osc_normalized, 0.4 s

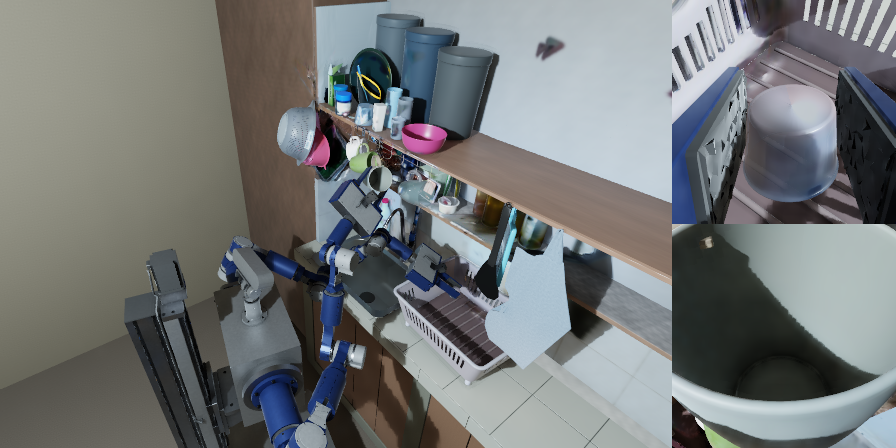R 504 179 173, 76 58 29, 55 -35 -76, 76. L 711 -36 -171, 62 -61 -49, -70 -71 0, 31. Base. Head 13 15. Camera -26 -796 765, 31 76 -56, 93 -38 0

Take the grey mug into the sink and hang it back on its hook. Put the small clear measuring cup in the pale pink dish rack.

[0.147, 0.035, 0.003, -0.019, 0.005, 0.001, -0.64, 0.062, -0.067, -0.475, 0.254, 0.270, 0.005, 0.41, 0.000, 0.000, 0.000, 0.000, 0.000]
